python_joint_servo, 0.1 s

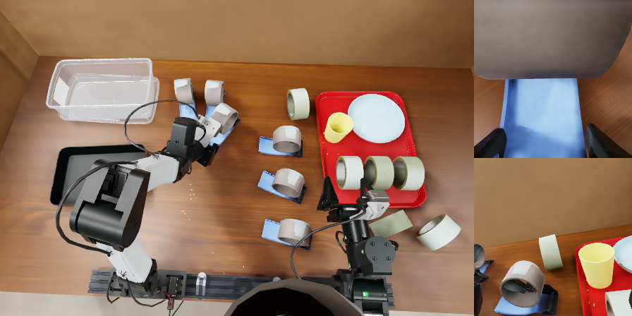R joints -1 0 1 -1 -5 12, 244 -234 210, 100 9 -2, 8 -97 -22, 93. L joints -12 106 47 12 11 16, 411 118 50, 60 -35 -72, -53 -85 -3, 54. Camera 0 13 908, 39 2 -92, 5 -100 0
right.servo_j([-0.018, 0.000, 0.013, -0.019, -0.093, 0.218])
right.gripper.move(0.093)
left.servo_j([-0.206, 1.847, 0.813, 0.208, 0.196, 0.280])
left.gripper.move(0.054)

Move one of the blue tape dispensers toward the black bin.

left.servo_j([-0.040, 1.817, 0.785, 0.003, 0.571, 0.772])
left.gripper.move(0.013)
